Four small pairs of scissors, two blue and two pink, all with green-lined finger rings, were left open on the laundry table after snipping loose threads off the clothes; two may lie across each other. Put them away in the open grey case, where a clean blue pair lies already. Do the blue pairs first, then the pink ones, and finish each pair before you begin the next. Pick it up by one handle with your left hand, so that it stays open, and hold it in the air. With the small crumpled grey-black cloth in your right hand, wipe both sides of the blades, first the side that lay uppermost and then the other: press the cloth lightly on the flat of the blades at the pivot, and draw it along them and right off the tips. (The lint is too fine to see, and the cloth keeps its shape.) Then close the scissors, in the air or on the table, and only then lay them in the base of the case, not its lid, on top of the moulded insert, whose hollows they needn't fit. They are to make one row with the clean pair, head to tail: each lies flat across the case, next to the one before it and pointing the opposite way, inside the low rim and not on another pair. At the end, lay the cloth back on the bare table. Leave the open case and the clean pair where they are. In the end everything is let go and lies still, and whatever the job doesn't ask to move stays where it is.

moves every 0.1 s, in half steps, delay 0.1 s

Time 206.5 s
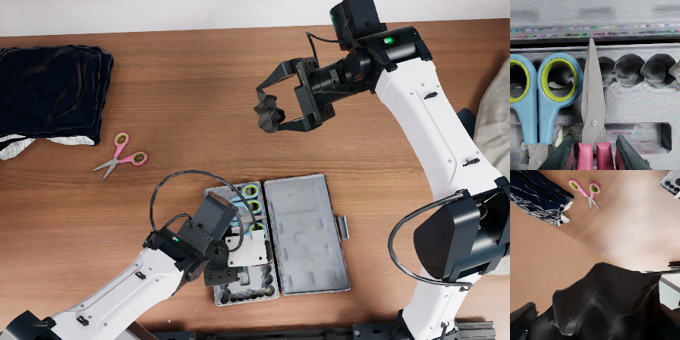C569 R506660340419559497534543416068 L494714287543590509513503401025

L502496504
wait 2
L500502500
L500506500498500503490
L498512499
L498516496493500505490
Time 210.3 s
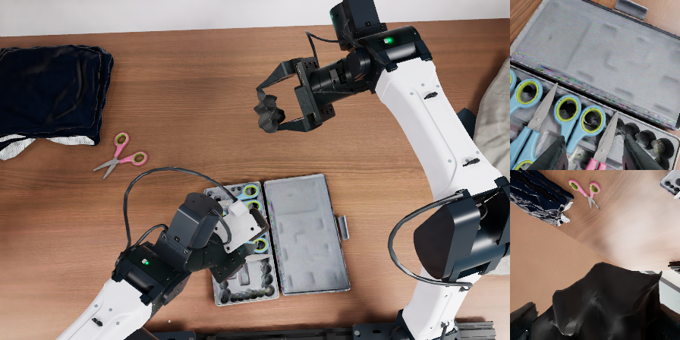C569 R506660340419559497534543416068 L498694292559575530564480426034

L498506499400374452500
L498504499399372451500
L498504499399372451500
L498506499399372451500
L475512519425394472500
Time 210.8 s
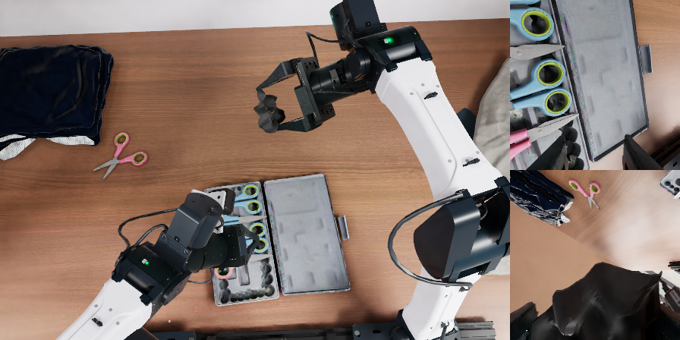C569 R506660340419559497534543416068 L498694291559575530576436513034

L452516538452418493500
L450514544474446507500
L444514555488456516504
L433516562491460521500
L438516556493466522500
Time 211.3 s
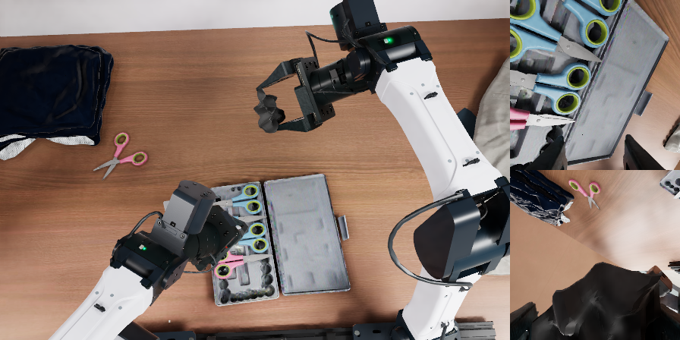C569 R506660340419559497534543416068 L491697298548582531562443554036

L435518556496466525500
L430518559495464526500
L433518552495468526500
L429518554493466528505
L424518557494464531505
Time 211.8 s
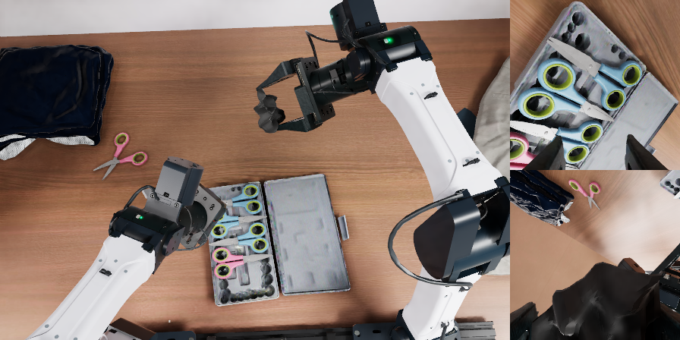C569 R506660340419559497534543416068 L481699308532589534557454568039

L430516549495468526500
L428518550493466528500
L422518553492464529500
L429516548493468528500
L424518547495466529505
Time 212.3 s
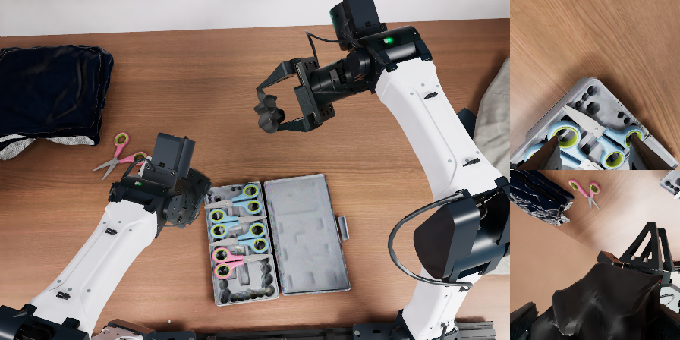C569 R506660340419559497534543416068 L471702317515593533548463580041

L419518551494464531505
L424518545493466528500
L421518545492466529500
L419516548491464531500
L425516543492468529500
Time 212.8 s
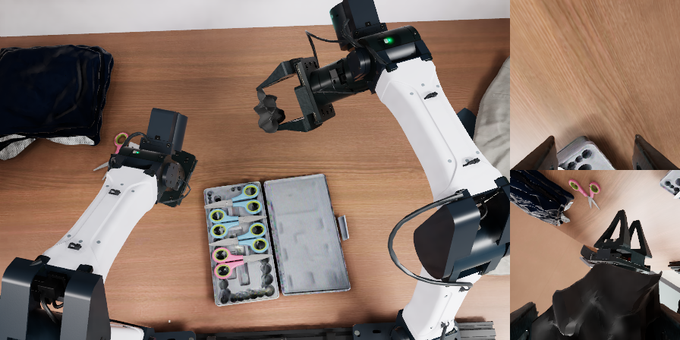C569 R506660340419559497534543416068 L460704327498595530537473589045

L421518542491466531505
L416516546491462534505
L424516542494466531500
L421520542492464532500
L422522538490464533500
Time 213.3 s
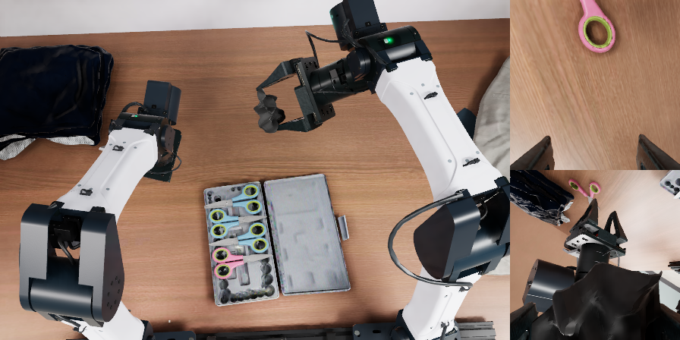C569 R506660340419559497534543416068 L449707338479595521520483596050

L430520531492468529500
L438524520492468529500
L444524517494468531500
L448528518494468531500
L454524507495476526500
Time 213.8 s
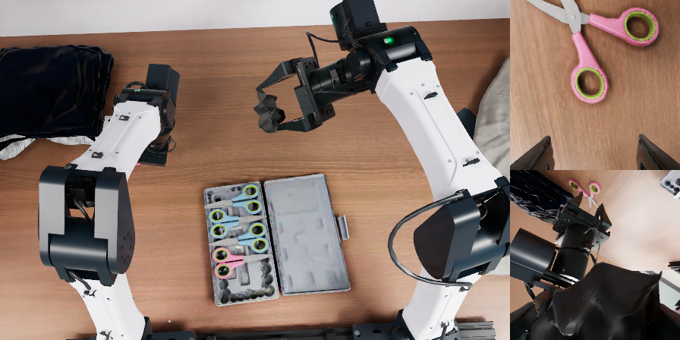C569 R506660340419559497534543416068 L442712344464593511504490599050

L458520505494478523500
L461516505494480523500
L462520506495482522500
L463522501495482522500
L464520500494484521500
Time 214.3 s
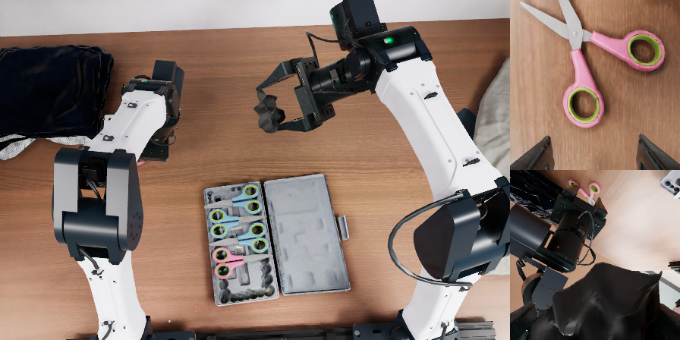C569 R506660340419559497534543416068 L439715346457590505494492600050

L464518500494484521500
L464516500494486521500
L468512498495488519500
L470510496496492515500
L474508495496494515500
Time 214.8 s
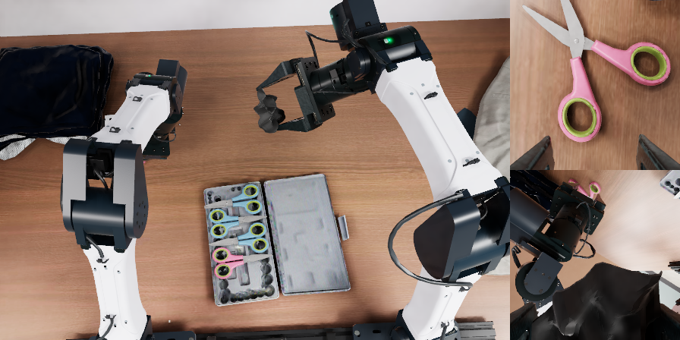C569 R506660340419559497534543416068 L437717347453588500488493599050

L475506493496496512500
L475508493496498512500
L475508493494498513500
L478508493494498511500
L487506494497498508500
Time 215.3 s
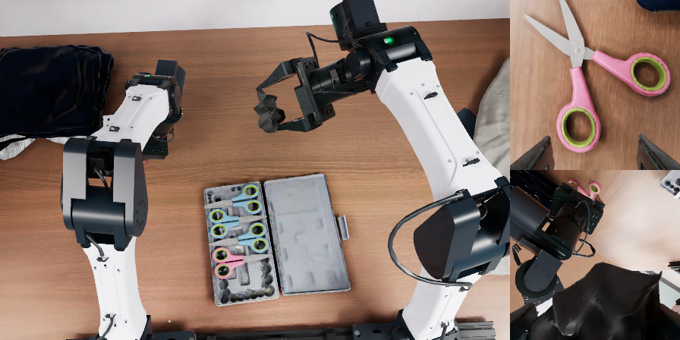C569 R506660340419559497534543416068 L435717347451587499487494599050

L493500499
hold
hold
hold
hold
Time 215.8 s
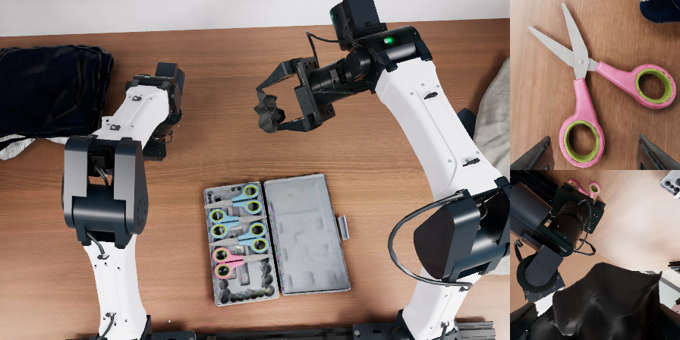C569 R506660340419559497534543416068 L434718346448585498487495599050

L501508496496502499500
L500514490493504499500
L500514490493504499500
L500520487492502501500
L500524487490502500500
L500524487490502500500
L500522487492502501500
L500518487493502499500
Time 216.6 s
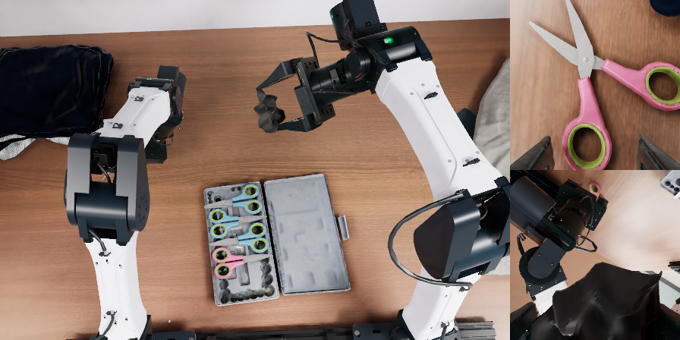C569 R506660340419559497534543416068 L434721345448585495487497599050

L500520487493502499500
L501524486490502500500
L501522486490502500500
L500516487493502499500
L499508492
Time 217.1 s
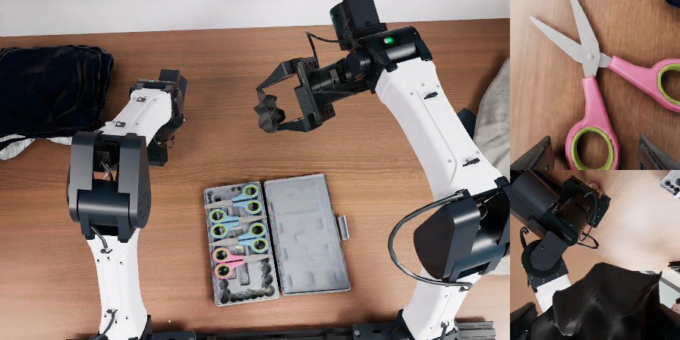C569 R506660340419559497534543416068 L434723345447585493487500599050

L501506493
L501506493
L501506493
L501506493
L501506493
L501506493
L501506493
L501506493
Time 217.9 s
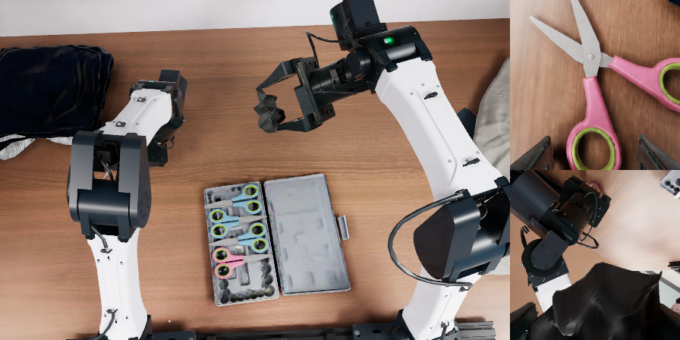C569 R506660340419559497534543416068 L434723344447585493487501599050

L501504496
L501504496
L501504496
L501504496
L501504496
L502504497
L502504497
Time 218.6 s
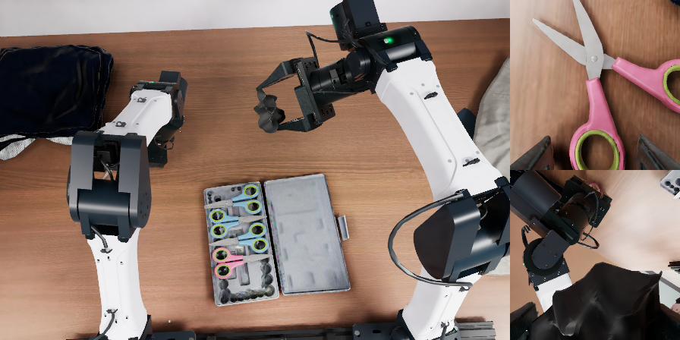C569 R506660340419559497534543416068 L433723344447584492487501599050

L502504497500500497460
L502504497498500499460
L504504498500500497471
L506504499500500497472
L504504498500500497472
